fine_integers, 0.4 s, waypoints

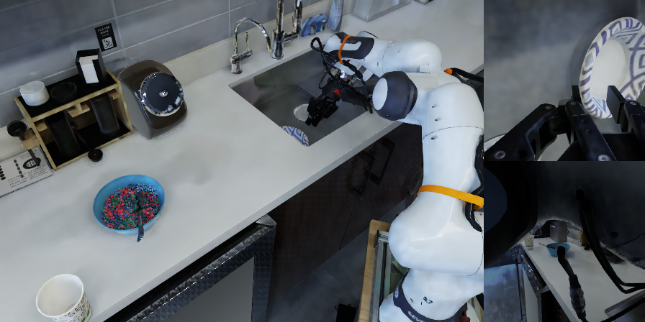R 346 -628 81, 37 37 -85, 59 62 52, 33. Camera 257 466 1022, 21 -65 -73, -95 -31 0
34623,-62777,8079,10520,26338,7410,3252

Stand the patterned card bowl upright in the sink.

35240,-62546,6396,10505,26451,7459,3194
